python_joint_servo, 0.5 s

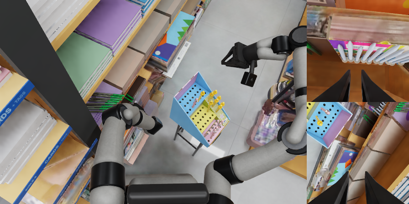R joints 26 140 56 -75 11 -89 -24, 458 -244 520, 21 54 -81, -6 84 55, 22. L joints -75 -7 -129 -71 20 65 -36, 433 162 107, 35 65 -68, -90 43 -5, 15. Camera -43 41 1259, 42 -2 -91, -2 -100 1
right.servo_j([0.456, 2.448, 0.970, -1.301, 0.186, -1.556, -0.416])
right.gripper.move(0.022)
left.servo_j([-1.309, -0.120, -2.257, -1.239, 0.349, 1.138, -0.633])
left.gripper.move(0.015)

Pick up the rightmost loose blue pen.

right.servo_j([0.426, 2.452, 0.941, -1.334, 0.096, -1.538, -0.313])
left.servo_j([-1.249, -0.067, -2.205, -1.141, 0.152, 0.993, -0.745])
